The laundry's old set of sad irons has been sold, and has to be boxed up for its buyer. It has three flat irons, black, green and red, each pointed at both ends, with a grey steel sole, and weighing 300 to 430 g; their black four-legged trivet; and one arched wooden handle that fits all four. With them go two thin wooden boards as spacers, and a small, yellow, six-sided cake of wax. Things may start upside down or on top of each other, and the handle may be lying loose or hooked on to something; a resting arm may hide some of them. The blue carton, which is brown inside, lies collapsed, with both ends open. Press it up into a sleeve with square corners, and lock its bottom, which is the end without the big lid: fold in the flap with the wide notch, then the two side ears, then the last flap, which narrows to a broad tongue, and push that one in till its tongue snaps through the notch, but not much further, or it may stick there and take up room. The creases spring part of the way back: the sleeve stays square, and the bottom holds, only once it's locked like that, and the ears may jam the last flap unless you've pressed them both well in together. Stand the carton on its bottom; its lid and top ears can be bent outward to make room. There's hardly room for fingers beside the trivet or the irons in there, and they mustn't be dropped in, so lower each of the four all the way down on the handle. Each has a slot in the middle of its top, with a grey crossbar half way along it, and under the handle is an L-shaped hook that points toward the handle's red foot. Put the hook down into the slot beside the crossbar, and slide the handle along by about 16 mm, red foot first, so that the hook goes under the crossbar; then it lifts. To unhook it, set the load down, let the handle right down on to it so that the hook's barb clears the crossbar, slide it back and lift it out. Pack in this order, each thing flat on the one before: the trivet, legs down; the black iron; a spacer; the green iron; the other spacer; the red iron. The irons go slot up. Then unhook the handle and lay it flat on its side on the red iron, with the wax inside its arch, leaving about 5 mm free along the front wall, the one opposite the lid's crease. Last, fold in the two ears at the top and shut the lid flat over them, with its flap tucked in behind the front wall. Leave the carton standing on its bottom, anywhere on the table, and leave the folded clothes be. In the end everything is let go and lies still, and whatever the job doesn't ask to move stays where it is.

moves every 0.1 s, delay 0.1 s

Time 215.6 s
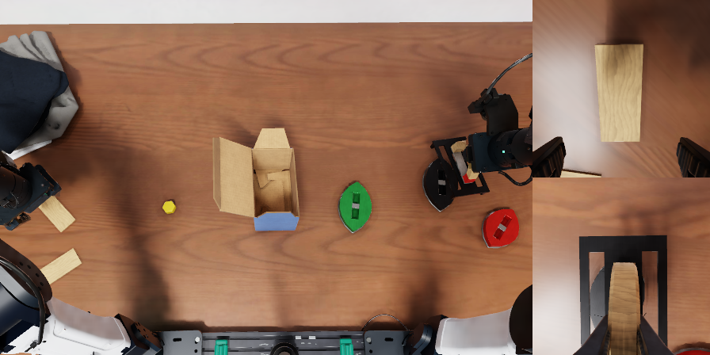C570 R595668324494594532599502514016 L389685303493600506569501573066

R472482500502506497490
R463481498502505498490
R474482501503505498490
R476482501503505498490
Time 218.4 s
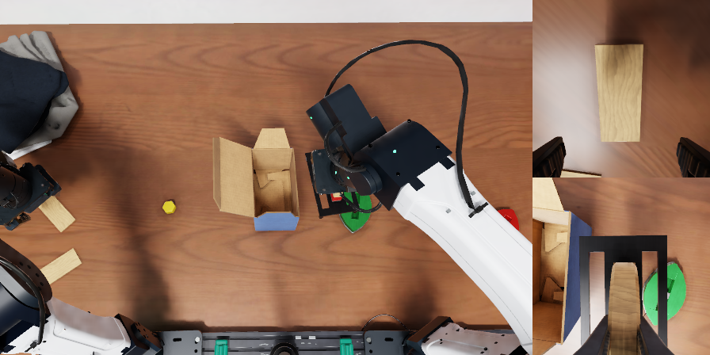C570 R529654310496594534599499514016 L389685303493600506569501573066

R487483511507506501490
R491483512507507500490
R495484513507508500490
R497484513507507500490
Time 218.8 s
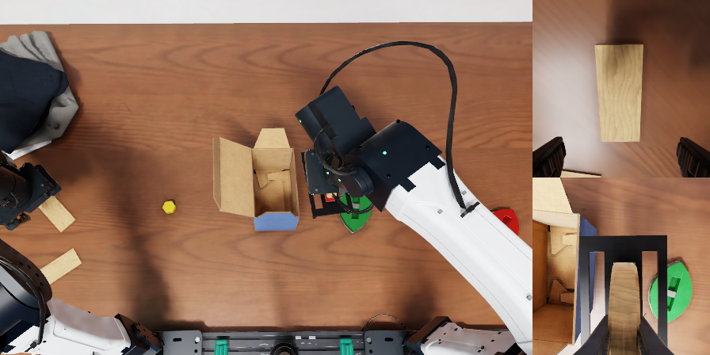C570 R527653310497594534599499511016 L389685303493600506569501573066

R497484513507506501490
R496485513507504501490
R495485513507504501490
R495485513507503500490
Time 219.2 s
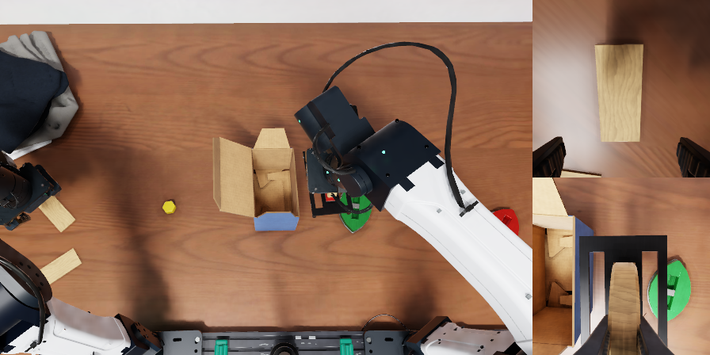C570 R527653310498594535600499508016 L389685303493600506569501573066

R495485513507503500490
R496487510506502500490
R497492506504502500490
R498496504
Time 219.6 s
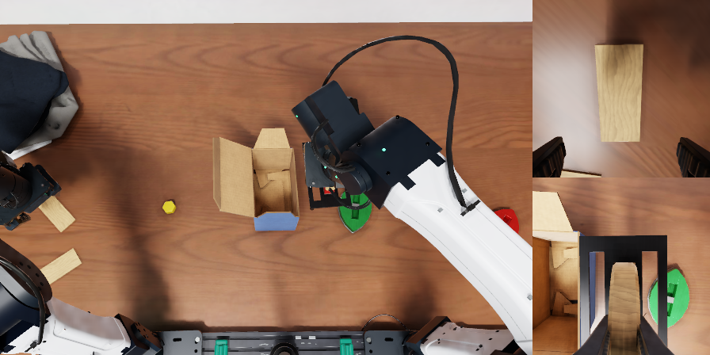C570 R527650312499592539600499506016 L389685303493600506569501573066

R499499502
hold
hold
hold
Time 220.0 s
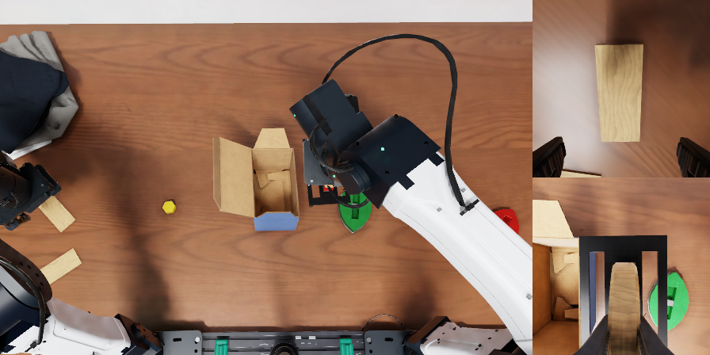C570 R526650313500591541600499504016 L389685303493600506569501573066

hold
R484500499
R470500498501500502490
R464500497
R467501497
R472499500501503502490
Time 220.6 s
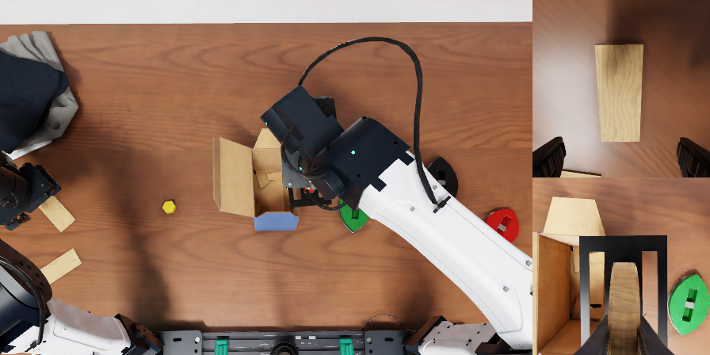C570 R516650312497591541600500507016 L389685303493600506569501573066

R478500499501503501490
R483500499501503501490
R487500499
R491500500
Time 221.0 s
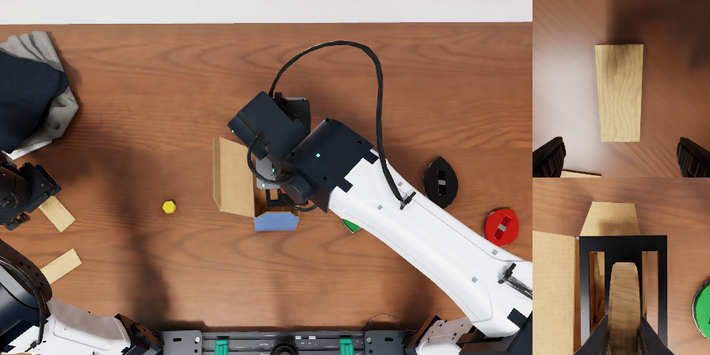C570 R507650312496590543600502506016 L389685303493600506569501573066

R495502500
R497505499
R497507499
R497508499
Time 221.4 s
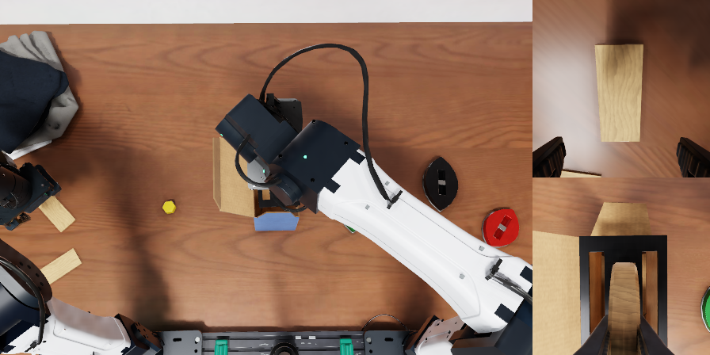C570 R505651312496590543600502505016 L389685303493600506569501573066

R497509500
R498509500
R501508499
R502507499
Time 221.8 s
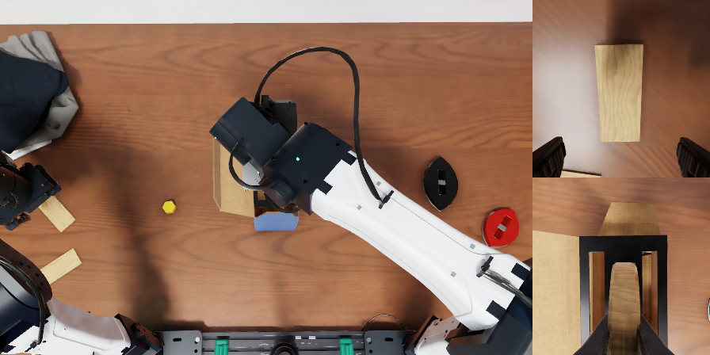C570 R503652312495590543600503505016 L389685303493600506569501573066

R503506499
R503505499
R503506498
R503505499
R503506499
R503505498
R503505498
R502504498
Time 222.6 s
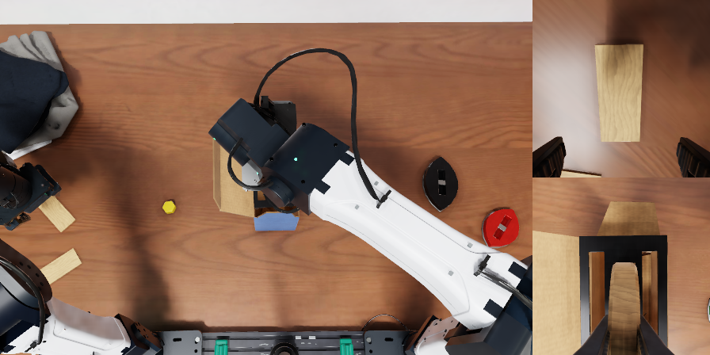C570 R503652312496590543600502504016 L389685303493600506569501573066

R501503499
hold
hold
R501501499
hold
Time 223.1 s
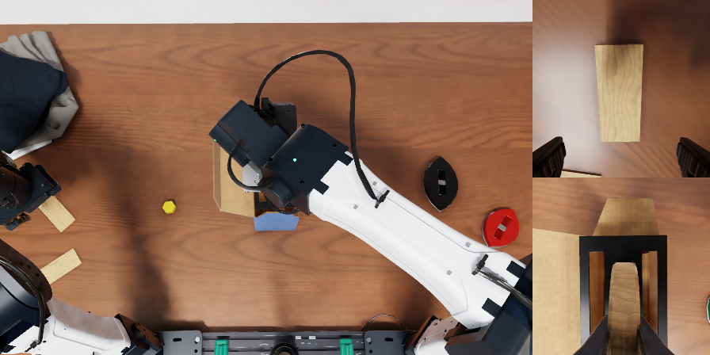C570 R503653312497590543600502504016 L389685303493600506569501573066

R501503500499500499490
R500504500
R499506501499500499490
R499508501498500498490
